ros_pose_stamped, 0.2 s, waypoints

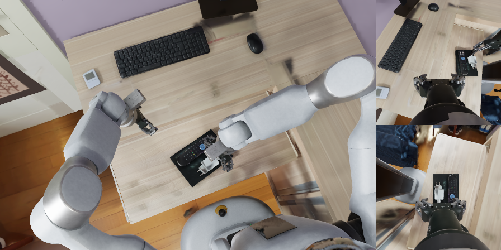R 333 7 104, -5 17 -98, 96 26 0, 100. L 546 182 182, 9 -33 -94, -96 -27 0, 101. Camera 196 171 1302, 24 -10 -97, -36 -93 1
right_pose: {position: {x: 0.3334, y: 0.0072, z: 0.1042}, orientation: {x: -0.604, y: -0.792, z: -0.053, w: 0.070}}
right_gripper: {position: 0.0998}
left_pose: {position: {x: 0.5463, y: 0.1819, z: 0.1817}, orientation: {x: 0.785, y: -0.594, z: 0.139, w: 0.108}}
left_gripper: {position: 0.1009}

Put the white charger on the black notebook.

right_pose: {position: {x: 0.3311, y: -0.0144, z: 0.1270}, orientation: {x: -0.600, y: -0.795, z: -0.054, w: 0.074}}
right_gripper: {position: 0.1014}
left_pose: {position: {x: 0.5464, y: 0.1821, z: 0.1817}, orientation: {x: 0.785, y: -0.594, z: 0.138, w: 0.108}}
left_gripper: {position: 0.1014}
